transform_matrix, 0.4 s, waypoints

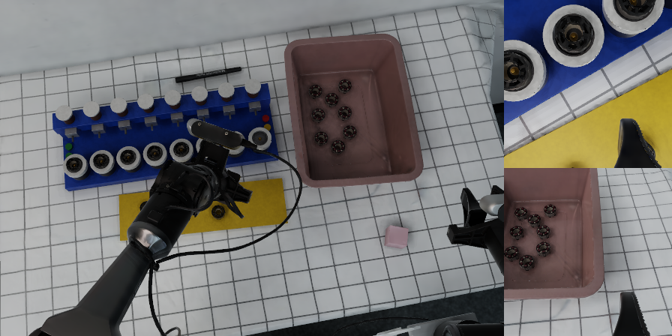R 209 -330 234, 82 -12 -56, -13 -99 1, 37. L 352 47 110, 29 -21 -93, -56 -83 1, 34. Camera 99 40 953, 29 -6 -95, -21 -98 0
right matrix: 0.556 -0.133 0.821 0.209 -0.063 -0.991 -0.117 -0.330 0.829 0.013 -0.559 0.234; gripper: 0.037
left matrix: 0.776 -0.560 0.289 0.352 -0.520 -0.829 -0.207 0.047 0.355 0.010 -0.935 0.110; gripper: 0.034

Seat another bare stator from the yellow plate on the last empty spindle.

right matrix: 0.556 -0.134 0.820 0.209 -0.065 -0.991 -0.118 -0.330 0.828 0.013 -0.560 0.234; gripper: 0.038
left matrix: 0.750 -0.573 0.331 0.319 -0.521 -0.819 -0.239 0.057 0.408 0.007 -0.913 0.049
